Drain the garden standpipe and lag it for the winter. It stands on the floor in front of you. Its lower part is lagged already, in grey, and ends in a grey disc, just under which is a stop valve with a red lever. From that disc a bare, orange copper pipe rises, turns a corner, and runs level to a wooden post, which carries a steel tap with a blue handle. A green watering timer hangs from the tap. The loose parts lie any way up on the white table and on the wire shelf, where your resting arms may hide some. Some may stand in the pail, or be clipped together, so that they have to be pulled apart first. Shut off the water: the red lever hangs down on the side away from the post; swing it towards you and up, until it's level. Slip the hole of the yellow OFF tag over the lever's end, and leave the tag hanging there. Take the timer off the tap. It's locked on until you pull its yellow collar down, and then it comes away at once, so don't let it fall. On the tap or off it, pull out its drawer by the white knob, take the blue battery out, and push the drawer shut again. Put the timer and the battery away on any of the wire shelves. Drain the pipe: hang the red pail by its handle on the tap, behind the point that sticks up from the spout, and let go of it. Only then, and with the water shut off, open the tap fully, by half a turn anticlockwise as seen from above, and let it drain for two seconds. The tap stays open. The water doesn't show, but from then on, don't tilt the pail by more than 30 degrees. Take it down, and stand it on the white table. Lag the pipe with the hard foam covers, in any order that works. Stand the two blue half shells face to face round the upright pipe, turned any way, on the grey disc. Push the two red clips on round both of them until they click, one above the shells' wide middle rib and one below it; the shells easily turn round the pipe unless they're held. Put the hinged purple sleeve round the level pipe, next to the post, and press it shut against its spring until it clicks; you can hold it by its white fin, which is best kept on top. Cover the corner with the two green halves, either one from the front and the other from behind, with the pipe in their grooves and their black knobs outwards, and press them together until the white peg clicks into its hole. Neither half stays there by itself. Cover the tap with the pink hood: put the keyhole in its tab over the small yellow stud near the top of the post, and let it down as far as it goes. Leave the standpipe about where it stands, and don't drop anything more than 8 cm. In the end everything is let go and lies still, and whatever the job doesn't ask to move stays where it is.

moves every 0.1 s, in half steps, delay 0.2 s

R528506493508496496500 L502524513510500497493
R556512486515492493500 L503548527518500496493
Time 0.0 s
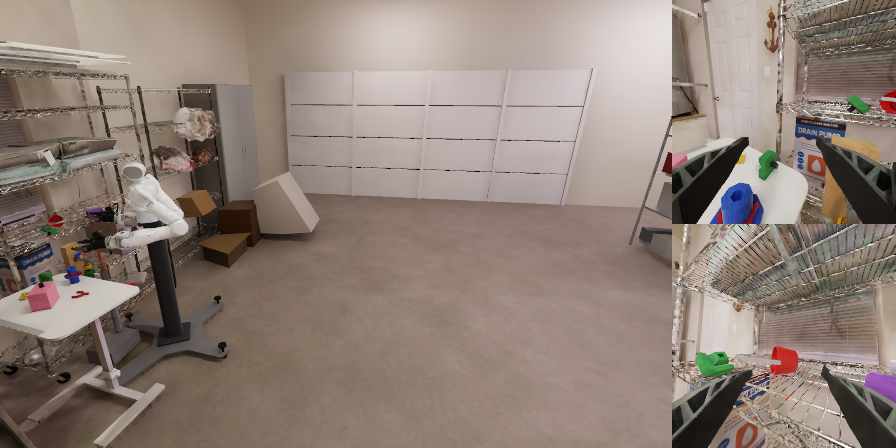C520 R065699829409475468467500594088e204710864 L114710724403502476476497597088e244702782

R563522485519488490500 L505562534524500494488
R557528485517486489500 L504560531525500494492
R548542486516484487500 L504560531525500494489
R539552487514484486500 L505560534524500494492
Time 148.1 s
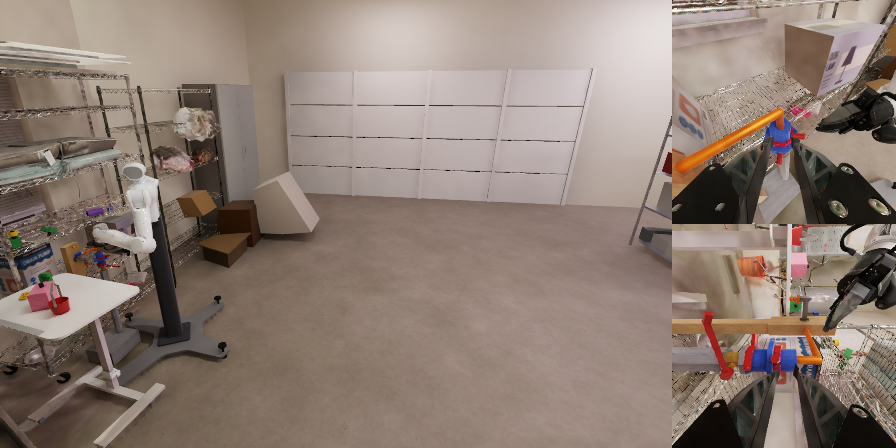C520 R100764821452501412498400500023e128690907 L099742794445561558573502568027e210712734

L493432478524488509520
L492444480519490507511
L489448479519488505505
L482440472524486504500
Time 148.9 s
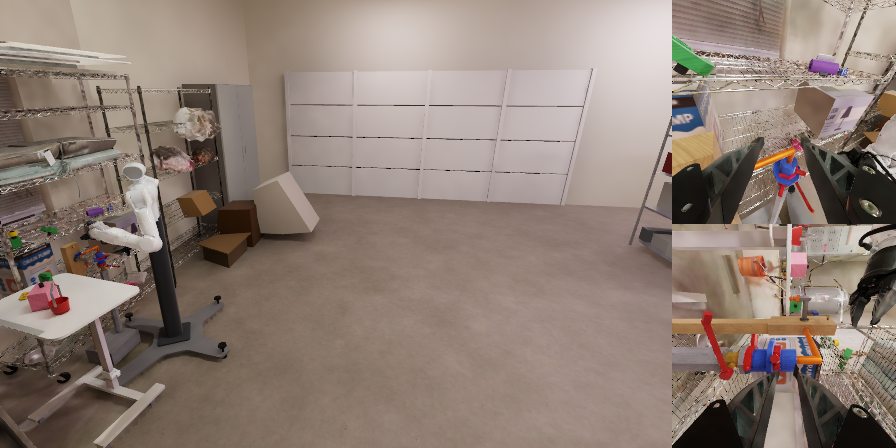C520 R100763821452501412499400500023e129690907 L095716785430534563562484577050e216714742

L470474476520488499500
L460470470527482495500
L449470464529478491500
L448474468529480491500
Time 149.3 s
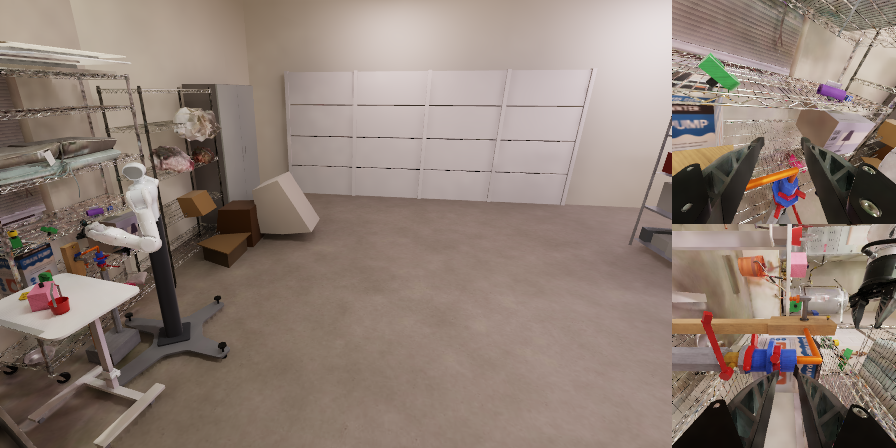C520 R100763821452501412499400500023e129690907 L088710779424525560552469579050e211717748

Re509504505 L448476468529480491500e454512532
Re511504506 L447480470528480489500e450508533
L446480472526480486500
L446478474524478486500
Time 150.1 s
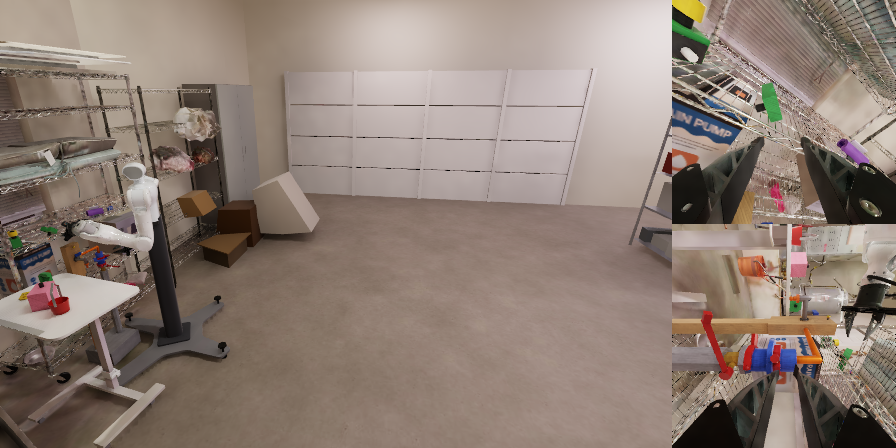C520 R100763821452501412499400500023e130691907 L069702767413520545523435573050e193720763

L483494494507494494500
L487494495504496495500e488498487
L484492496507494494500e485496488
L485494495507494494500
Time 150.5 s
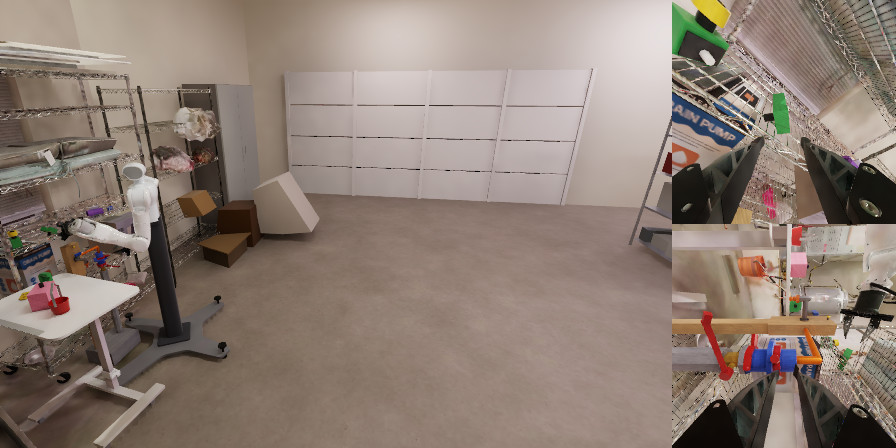C520 R100763821452501412499400500023e130691908 L064700765412522541515429569050e189720760

L486496497507496494500
L487494495506496496500e485496488
L487492495504496495500e490496481
L487496495502496494500
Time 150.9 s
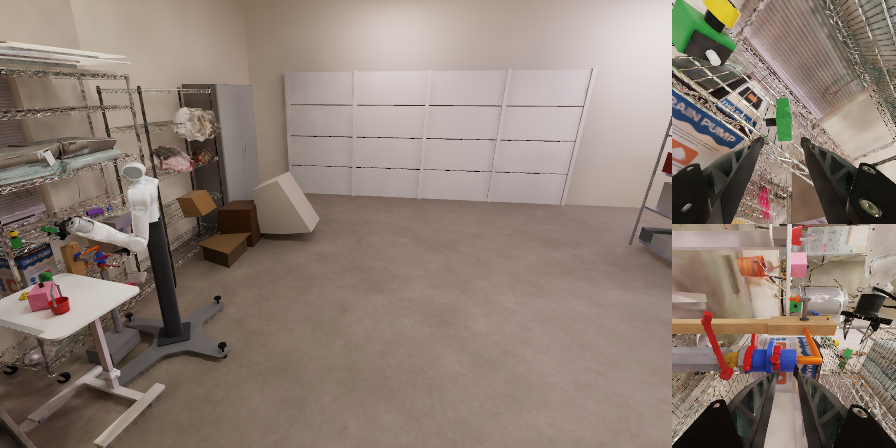C520 R100763821452501412499400500023e130691908 L061699764411523539509425566050e186719760

L492494497
L497498501
Le504498482
Le504498482
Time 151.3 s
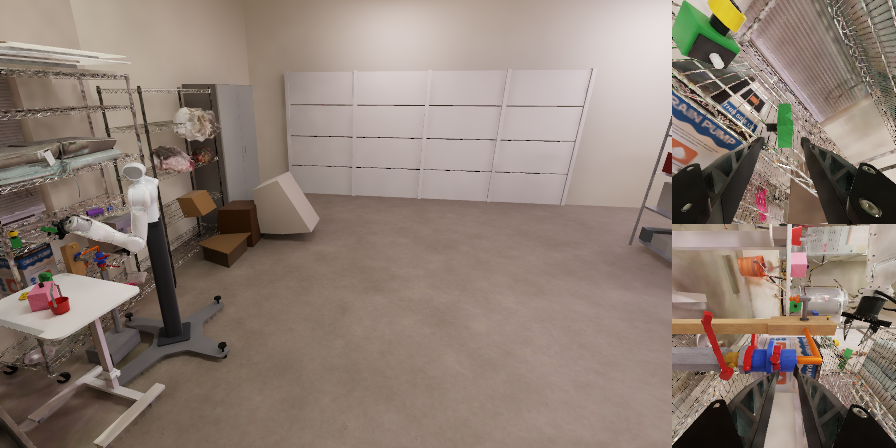C520 R100763821452501412499400500023e130691908 L060698763411525537506425565050e184719758

hold
hold
hold
hold
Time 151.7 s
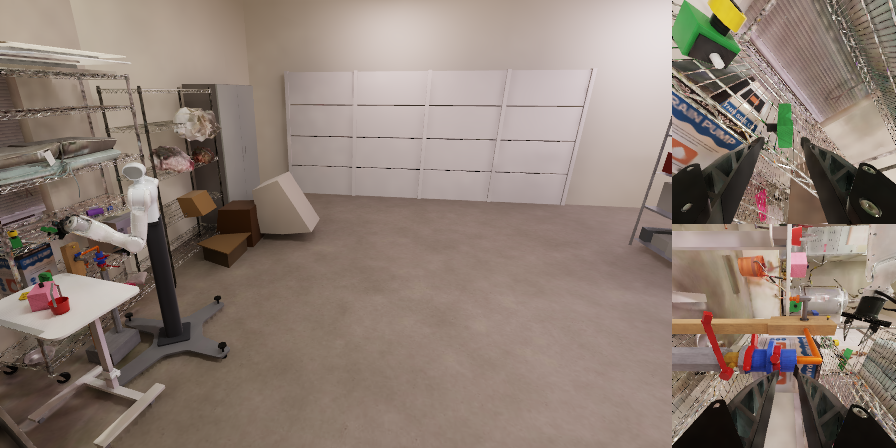C520 R100763821452501412499400500023e130691908 L059698763411525538506425565050e184719756

hold
L477506511
L456514520501498498500
L456516522
L463512519e487490461
L469510514e492490452
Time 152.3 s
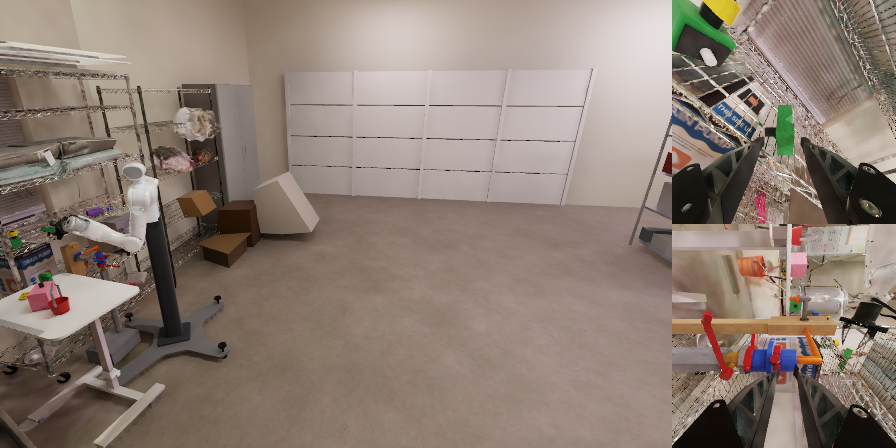C520 R100763821452501412499400500023e130691908 L053700766411526537505424565050e181718755

L474514512
L486506510
L497502503
L500500500499498502460
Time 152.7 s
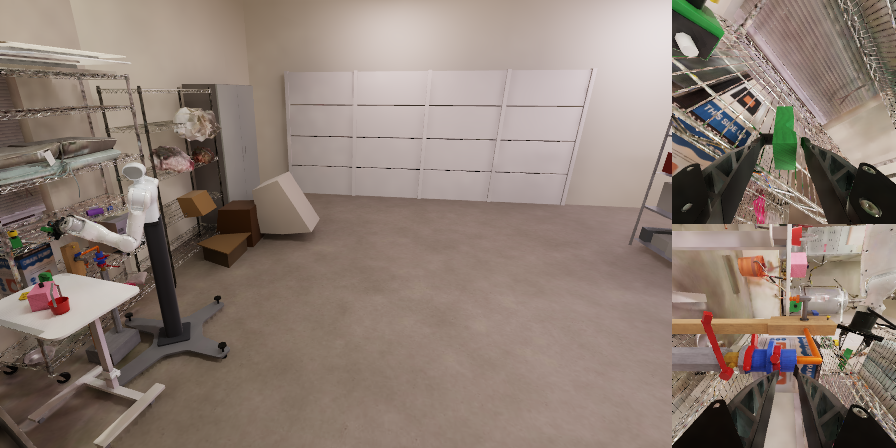C520 R100763821452501412499400500023e130691908 L048702768411526537505424565050e178716751

L500500500499498502460
L501500503500500500464
L502500501500500500477
L500500500500500500477
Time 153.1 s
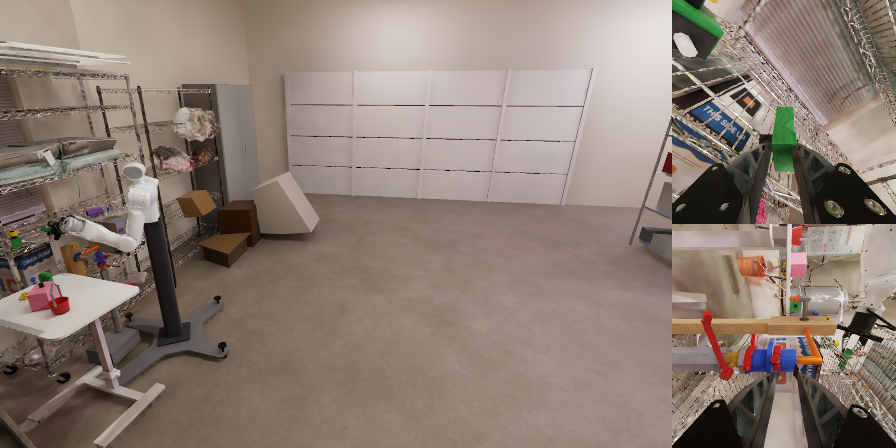C520 R100763821452501412499400500023e130691908 L048702768410525536505425565024e178716751

L499500502500500500477
L500478500
L500454500e483490481
L498436499e480486473
L498440499
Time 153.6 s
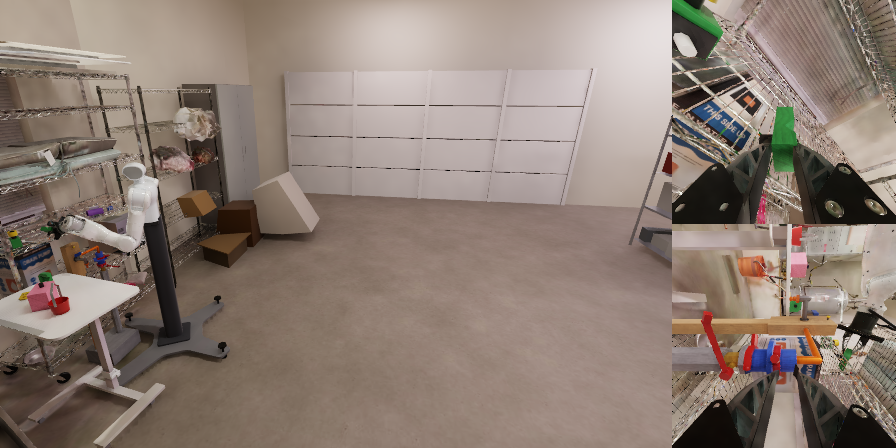C520 R100763821452501412499400500023e130691908 L048698769411526536504424565024e177716750

L499464502
L500482500e497496490
L500496500e502498490
L500496500
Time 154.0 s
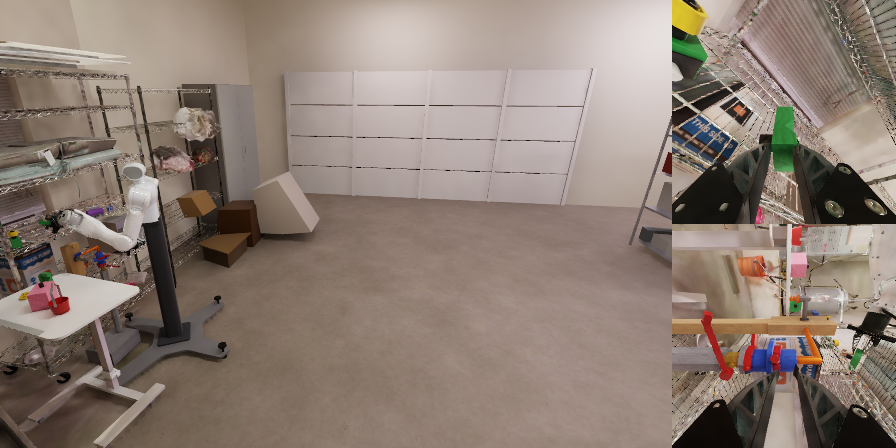C520 R100763821452501412499400500023e130691908 L048691769410526536505424565024e174714748

L500496500
L500496500
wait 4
R512476490507488509500 L525502490515498501490
R525450479515478518500 L551508478529496502490
R519434471513476524500 L560514469533494503490e580520497
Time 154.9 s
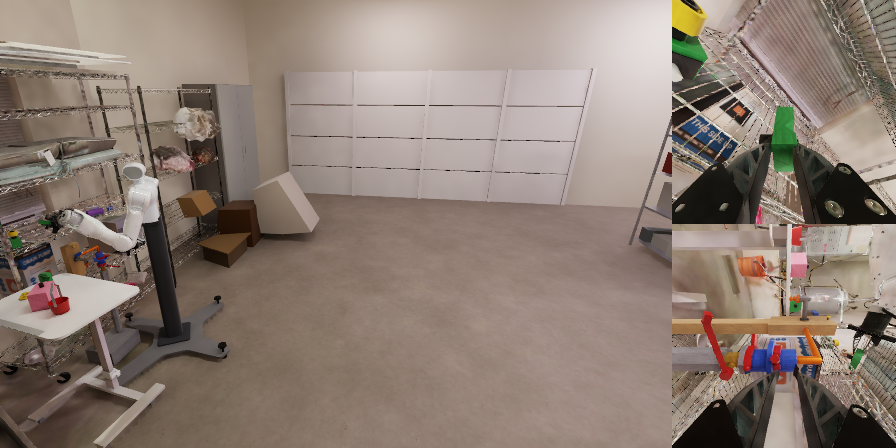C520 R101762820455502410501400497023e129688909 L050690768410523537505422562024e177715747

R519434464513476524500 L560512471531494503490e581514493
R508458479508486514500 L537510481517496500490
R504458476506488513500 L535508485519496501490
R509450465510480521500 L548508479526496503490
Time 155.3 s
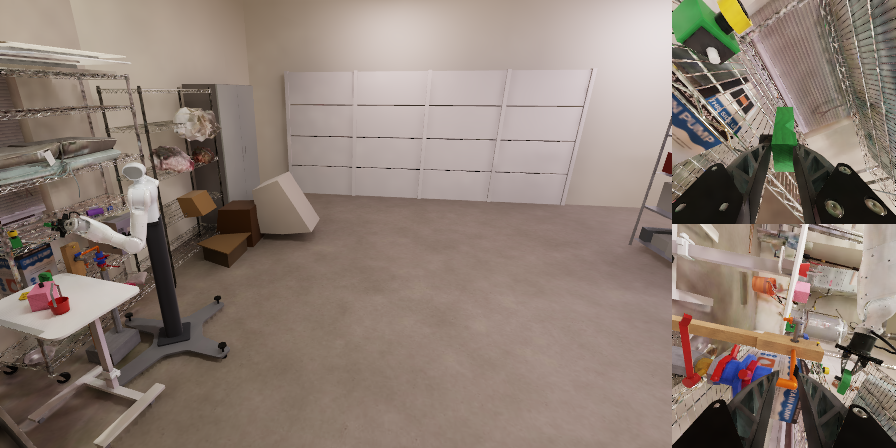C520 R105752815468505405516402489023e127680913 L059692764409515538505412547024e189718748

R501456473505486517500 L537510481519496501490e548504503
R502458471505488515500 L536508483521496501490e548500503
R504450461510482521500 L549508482526498503490
R499456468505486517500 L537514481519496501490
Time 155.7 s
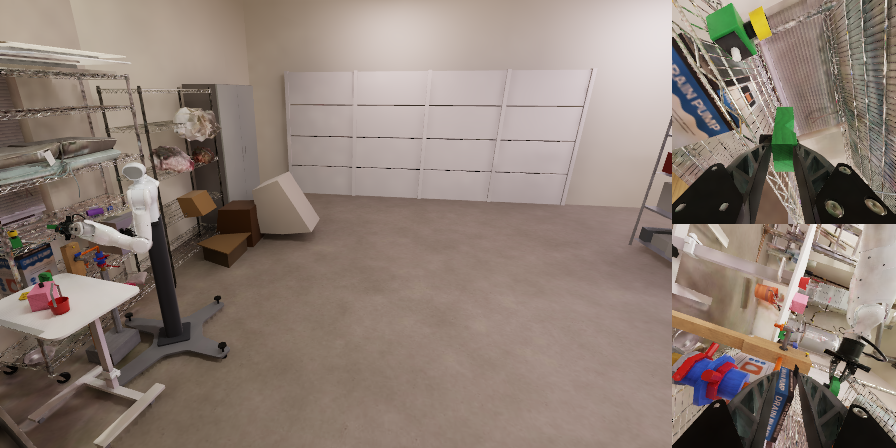C520 R106743809479509403530406485023e127673916 L068693760408506538506405530024e200719750

R497458467505486517540 L537510480519496501490
R500452460511482521540 L550506480527496501490
R495456466506488517540 L537510481519496501490
R498456465505486517527 L538510484521496501490
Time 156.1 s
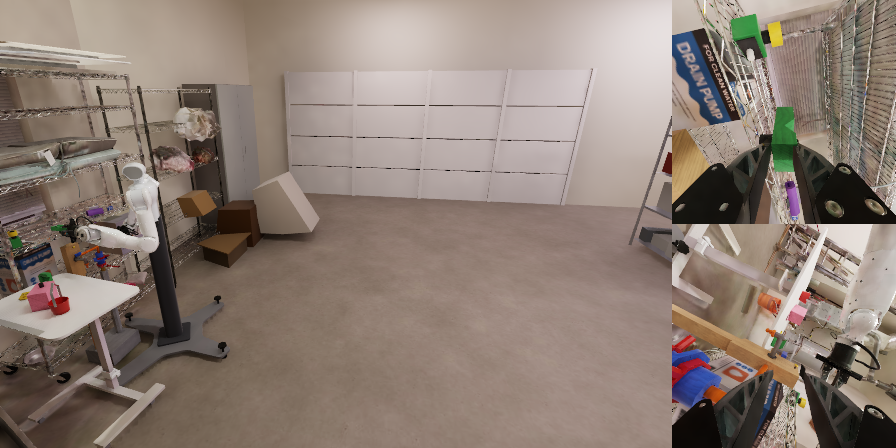C520 R106734802490514401545412483057e126669917 L077695756406499535506401514024e210719754

R499454457511482523515 L552510479529496502490
R495460468504488518505 L536510483519498501490
R499466468505488517500 L537508481518496502490e542488509
R499462457511482523500 L553508477528496504490e556482516
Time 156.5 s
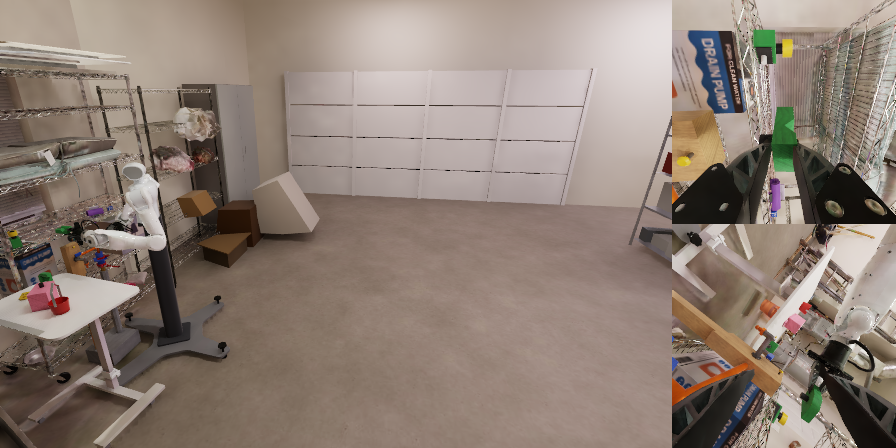C520 R105726795498517402558420484083e125666917 L085697752406493533507400499024e220717759

R497446445511478529500 L562520471532494499490
R496452447511478529500e482506485 L561514473533494502490
R498456448511478529500e477508481 L561512473533494503490
R499458451513480528500 L562514471533494502490e558468511
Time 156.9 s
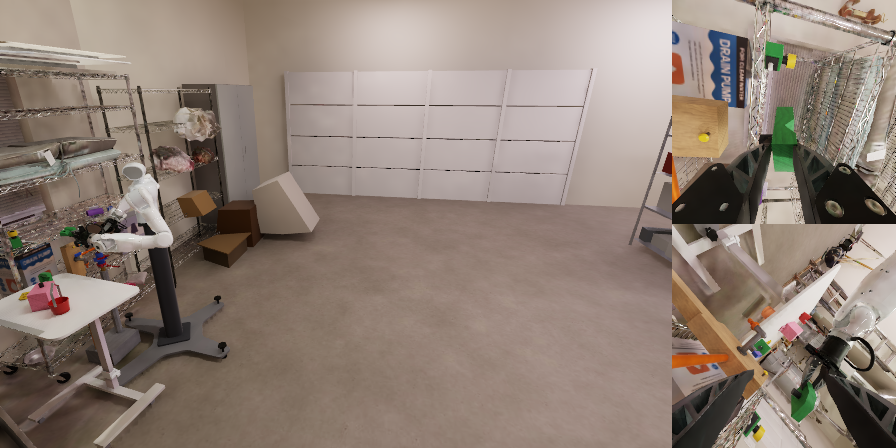C520 R105719786508528404574434487084e121665914 L097698747405483527511403477024e230713763

R501456451512482530500 L562516471533496502490e559464502
R501456451511480529500 L561520473532496501490
R502460454512480530500 L536516483517496500490
R498460454514482531500 L511510493
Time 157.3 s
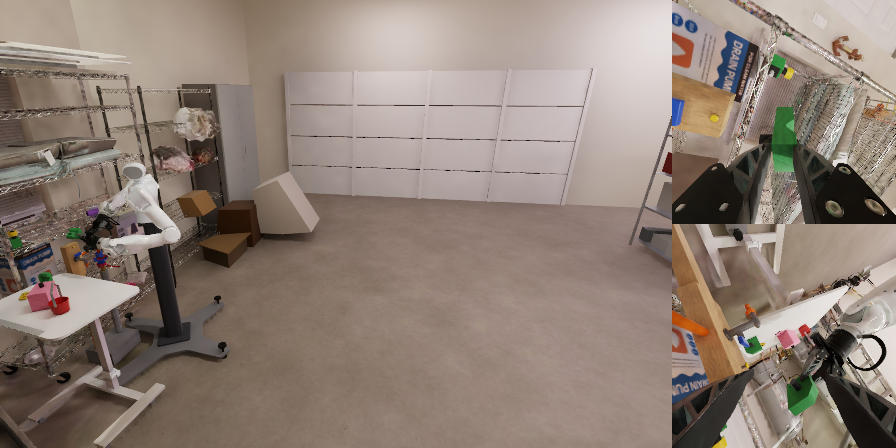C520 R105712776514540409587452493084e115665909 L109700742405475518514412454024e239708765

R501460456512482530500 Le511492481
R501460456512482530500 Le513490477
R501462458514484531500 L501506503
R501460458512484530500
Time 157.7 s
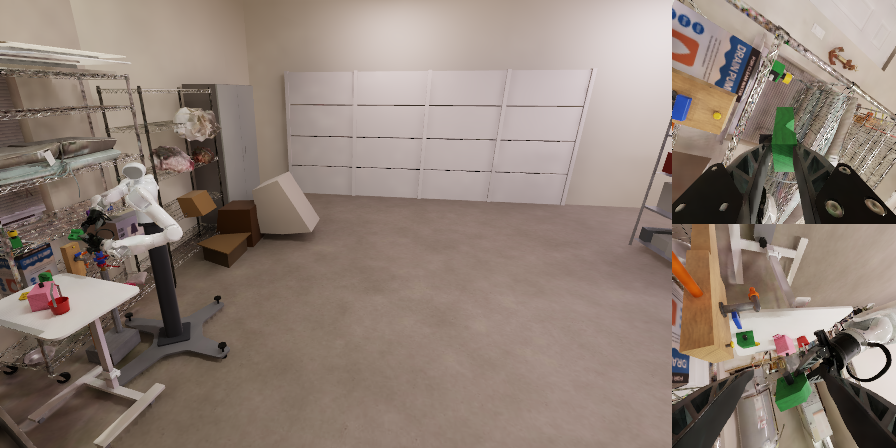C520 R105705767516553416596473501084e107663900 L111701741405475517515413453024e242706765

R501476475506490517500e480496467
R497480478506492517500e484494469
R501482475510490519500 Le510492478
R502472471508490520500 Le511490476
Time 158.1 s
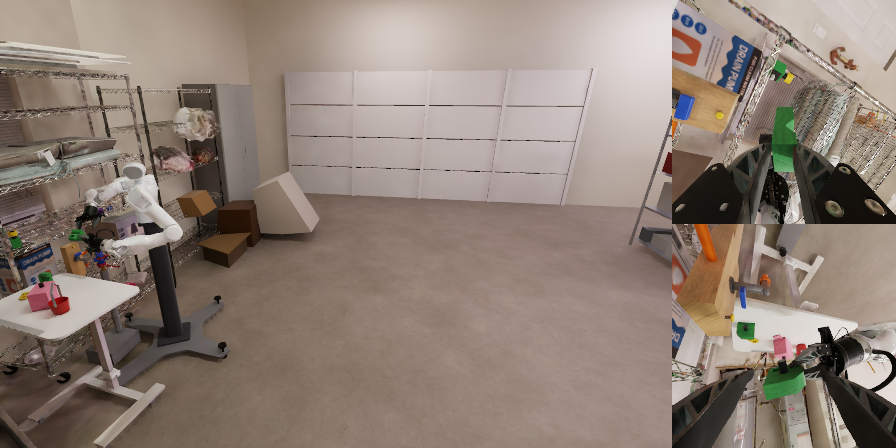C520 R105699762513560421599487507084e102660892 L111701741405475517515413453024e243706764

R497486484503496510500
R498488487504496508500
R500490487505494510500
R504488484505494510500e489466477
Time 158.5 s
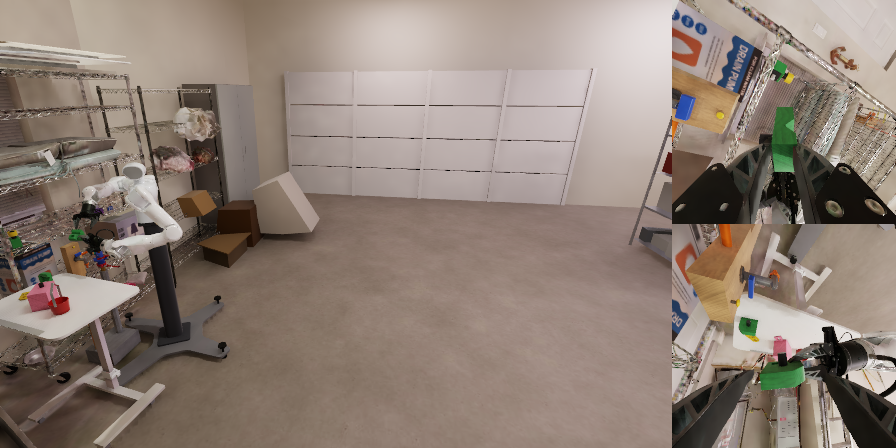C520 R105696757511566426599498512084e098656885 L111701741405475517514413453024e244705762

R500492487504496508500e490462479
R498490487504496508500 Le505494485
R500492487505496508500 Le506494483
R502492488504496508500
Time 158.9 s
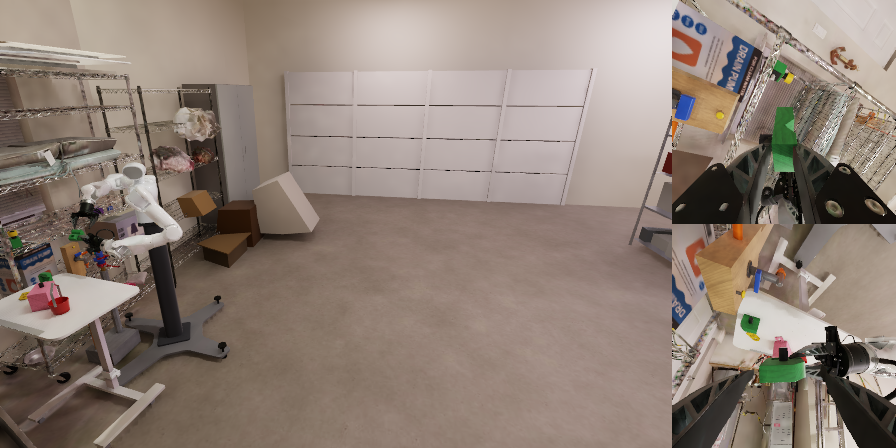C520 R106694755509569428599504516084e096651881 L111701741405475517515413453024e244704761

R500496494
Re499484497
Re501484498
hold
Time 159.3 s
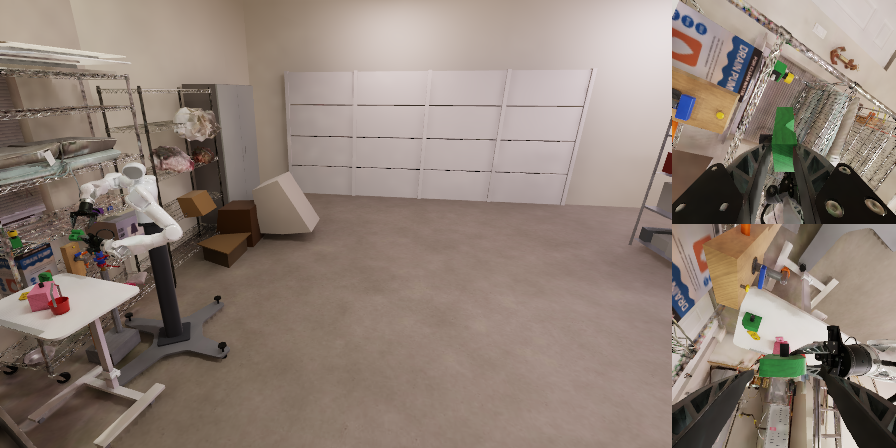C520 R106693753508570429598507518084e096649879 L111701741405475517514413453024e244704760

hold
hold
hold
R500514483
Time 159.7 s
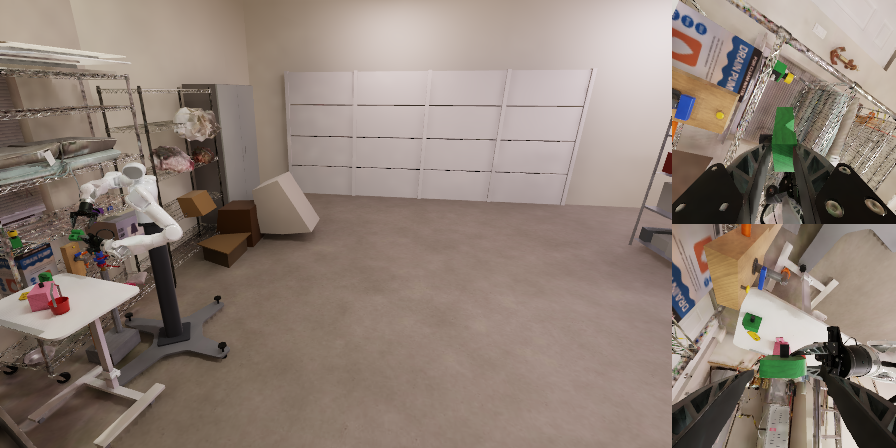C520 R106693753508570429598507518084e096648878 L111701741405475517514413453024e244704760

R500526470
R501530473
R501524479
R500520483e497492480
R501516485e498488482
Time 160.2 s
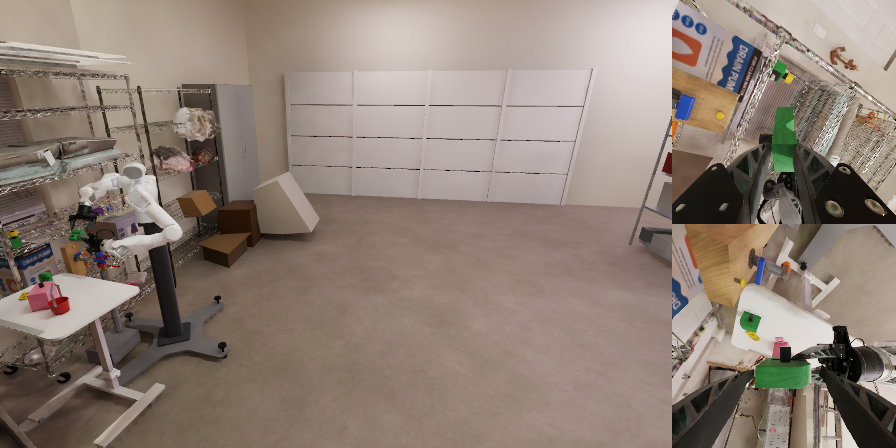C520 R106698748507570429598507518084e094649874 L111701741405475517514413453024e244704760

R497512490
R499510491
R500510489
R502512490
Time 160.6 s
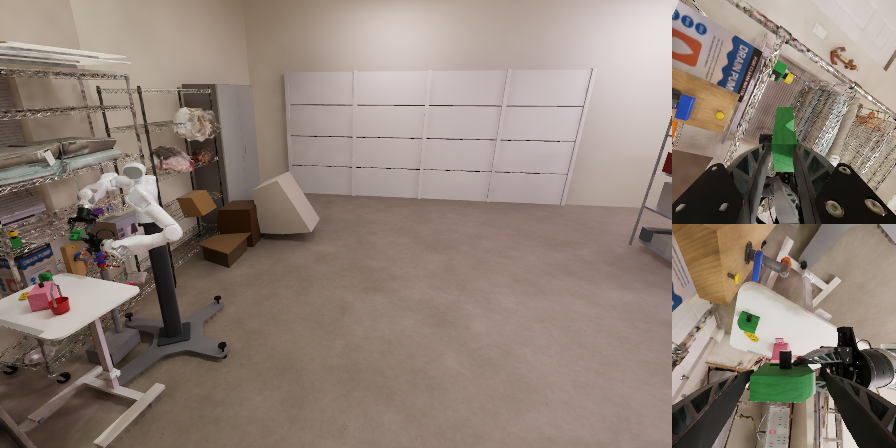C520 R106700746508570429598507518084e094649871 L111701741405475517514413453024e244704760

R501512492
R500510494
R501504498
hold
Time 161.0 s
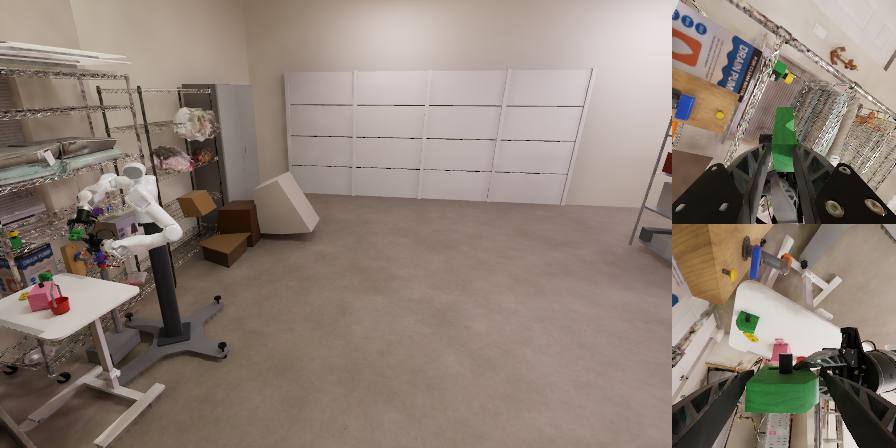C520 R106702743508570429598507518084e093649869 L111701741405475517514413453024e244704760

R500502500500500500460
R500502500500500500460
R500502500500500500460e501490498
R497500501500500500460e500490500
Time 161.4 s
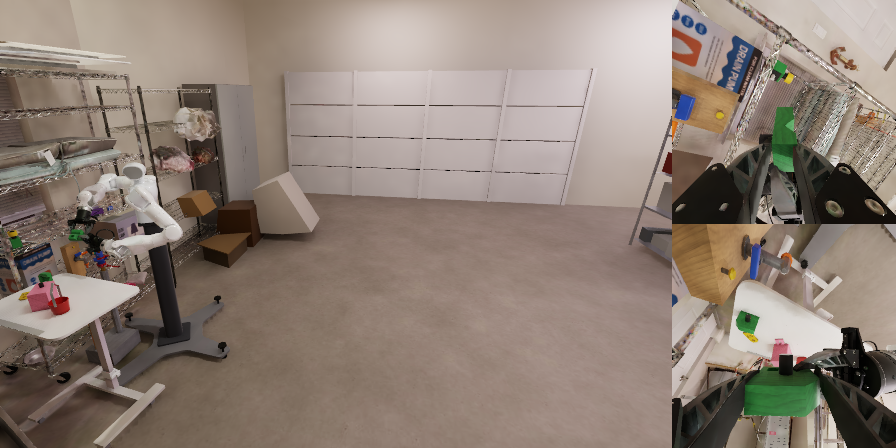C520 R107702743508570429598507518069e093650868 L111701741405475517514413453024e244704760

R497500501500500500460
R499500502500500500460
hold
hold
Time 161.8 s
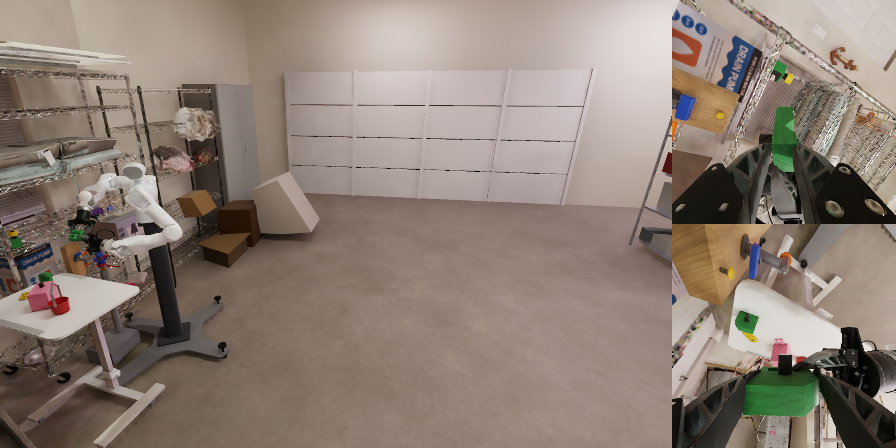C520 R107702743508570429598507518068e093649868 L111701741405475517514413453024e244704760

hold
hold
L500500500500500500515
L500500500500500500515
L500500500500500500512
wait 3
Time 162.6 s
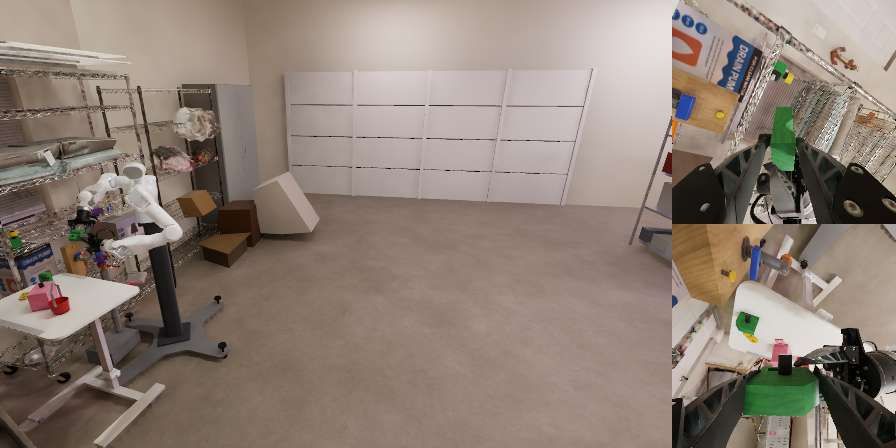C520 R106702744508570429598507518068e093649869 L111701741405475517514413453037e245703760

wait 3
L514504497
L525506494
L546514491
L559518490
R486484520498498506490 L536532483493494489500e534466493
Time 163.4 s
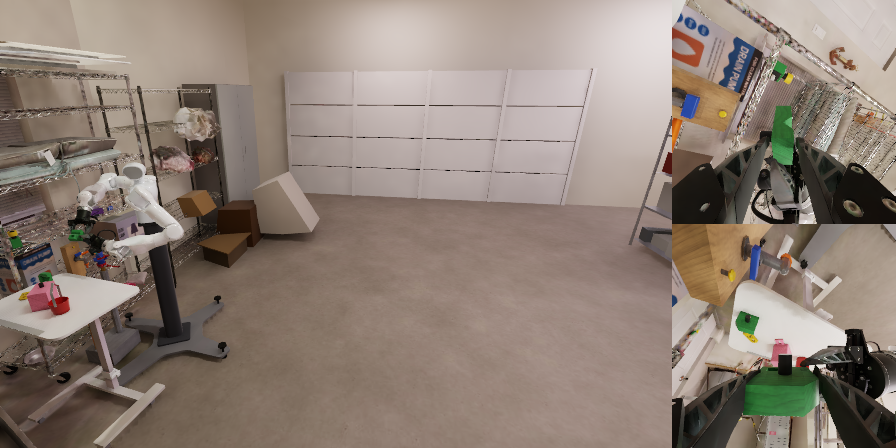C520 R106702744508570429598507518068e094648870 L116702740405474518515413453037e248701760

R474468542496496511490 L508540477486488480500e523474489
R478476530495498507490 L499520491490494488500
R482474527495496509490 L489514494489492490500
R472464537493492514490 L478522490487488484500
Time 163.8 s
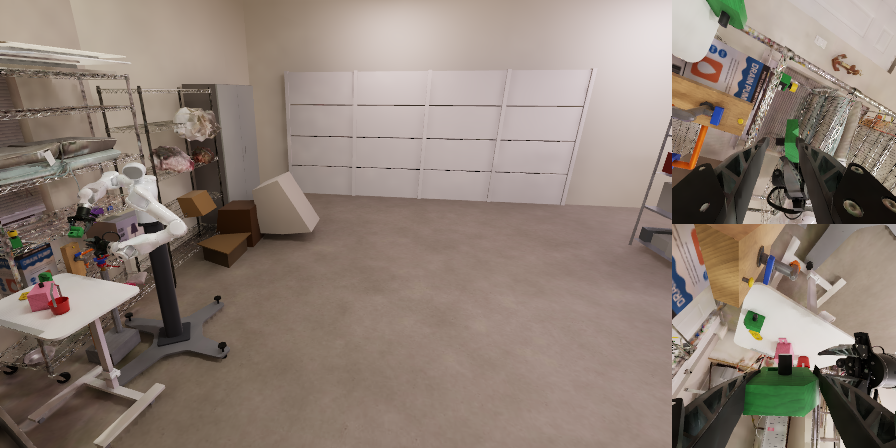C520 R103698749506569428597512519068e095646876 L120708737402484514509409459037e252696760

R462456539490494516490 L476520489487490484500
R462460535491494518490 L474522489485490484500
R457458531490492522490 L471524487483488481500
R463464525491492518490 L474518490488490485500
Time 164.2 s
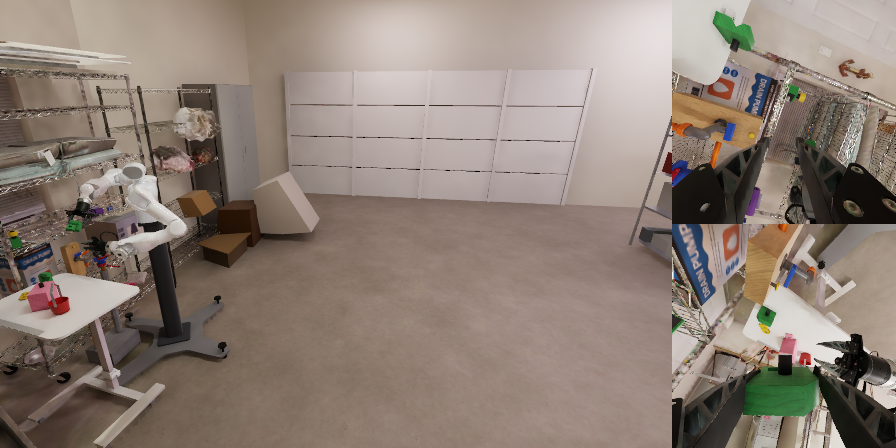C520 R096690756502565424594525523068e098643884 L116713734400498507500405470037e251698761

R480484514495498507490 L470520489487488484500
R492498504 L465530485480484478500
L462530486479484475500
L461530486479484475500
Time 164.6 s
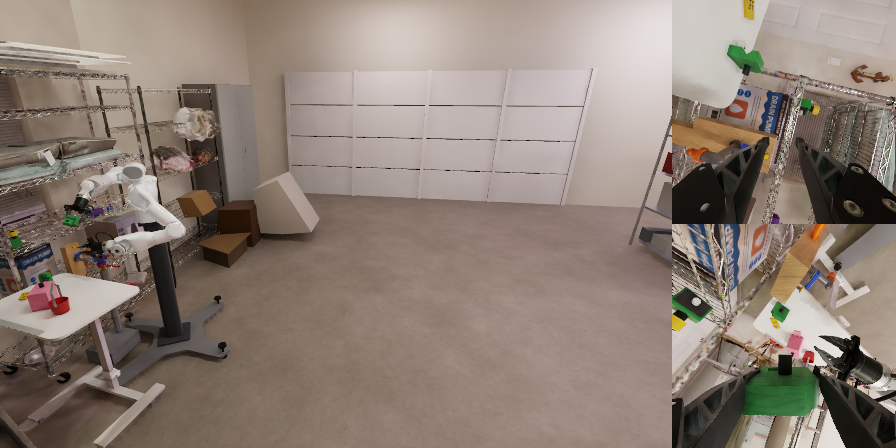C520 R092685759499561421591533525068e100641889 L110720730401513496488403481037e247701761

L461528486480484478500
L461528486480484478500
L461532484479484477500
L461534484481484476500
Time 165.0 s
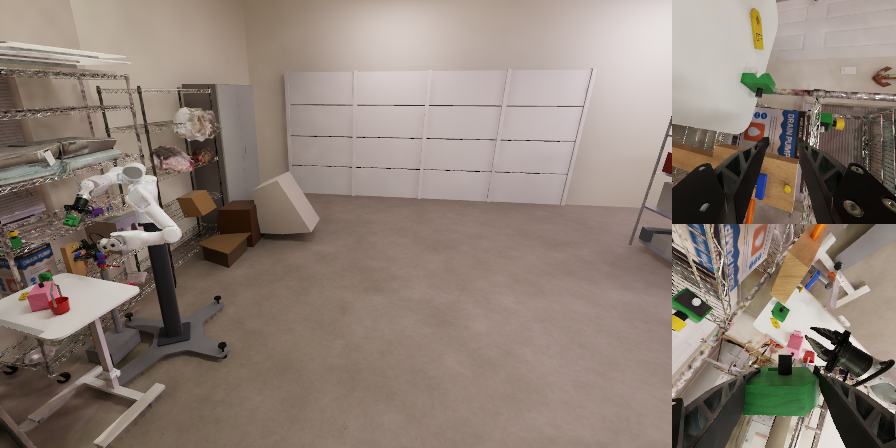C520 R092685759499561421591533525068e100641889 L102727726407530480471404494037e239707759

L461536486481484476500
L459532485479484475500
L461536486479484475500
L461534486481484476500
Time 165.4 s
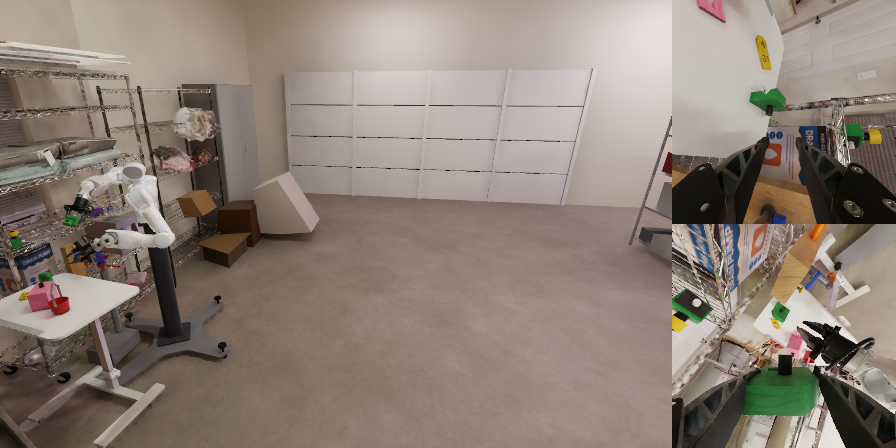C520 R091685759499561421591533525068e100641889 L095734722417542463453412504037e227714757

L476522496490492486500
L478518496491494488500
L479524488487490484500
L475522493488490485500
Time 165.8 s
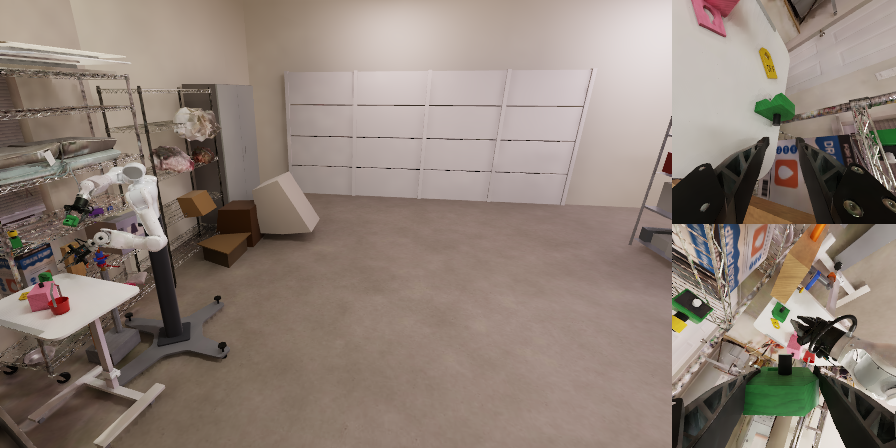C520 R091685759499561421591533525068e100641889 L090739719426547452443418509037e216718756

L486514497495494492500
L488510498494496493500
L489514496493494491500
L485512499495496492500
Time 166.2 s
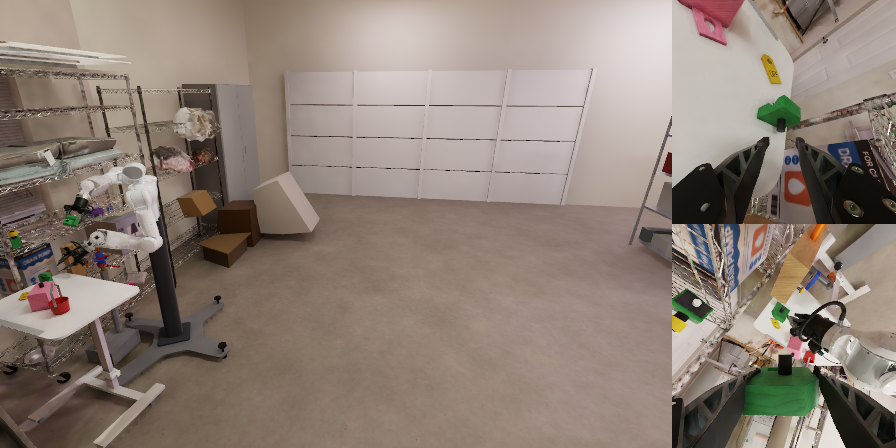C520 R091685759499561421591533525068e100641889 L086742717434549444435425511037e207719756

L488512498494496493500
L489510496494496493500
L487512500496496492500
L488508498496496494500
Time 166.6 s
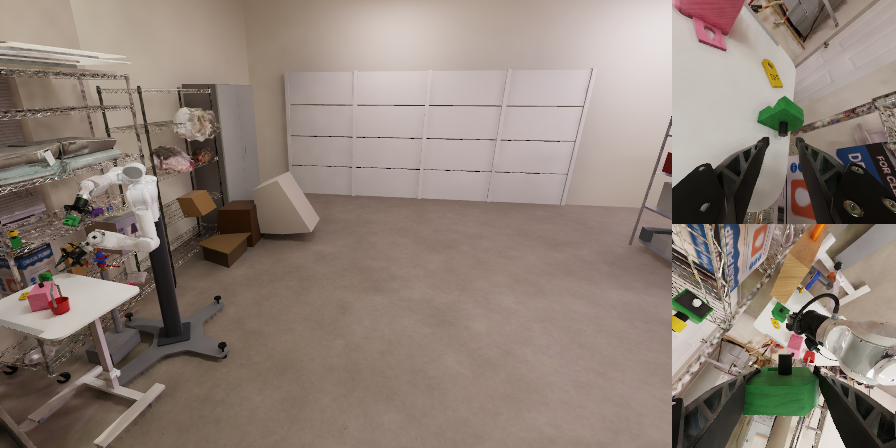C520 R091685759499561421591533525068e100641889 L084744716438550439430429512037e203720757

L493506502
L499504504
hold
hold
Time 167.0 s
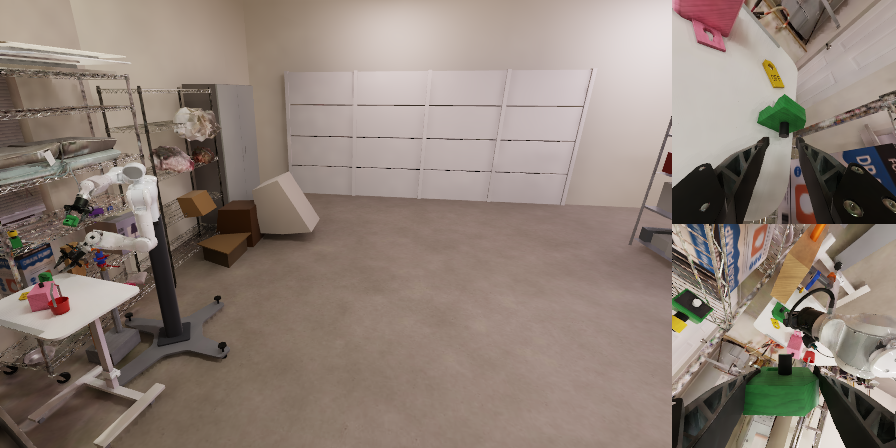C520 R091685759499561421591533525068e100641889 L082745715441550437428431512037e199720757

L486516486500504500500
L470530472500508500500
L473530464498506499500
L479524471
L480520478
